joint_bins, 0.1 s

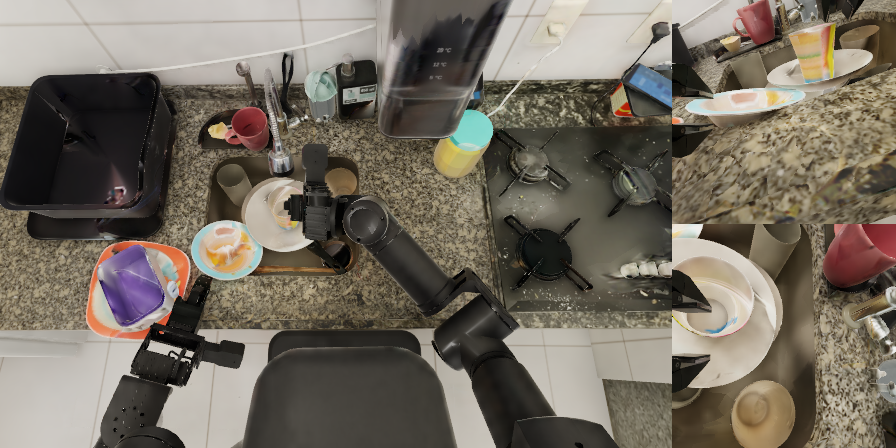R joints -34 -1 44 -79 -91 45 -68, 499 98 180, 43 23 -87, 7 -97 -23, 37. L joints 58 37 9 -136 -76 10 -25, 307 311 181, 81 -5 -58, -53 35 -77, 21. Camera 150 -1 1048, 33 3 -94, 1 -100 -2

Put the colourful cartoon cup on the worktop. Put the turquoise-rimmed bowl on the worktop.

123 128 136 138 128 121 136 85 126 126 126 137 129 125 148 51
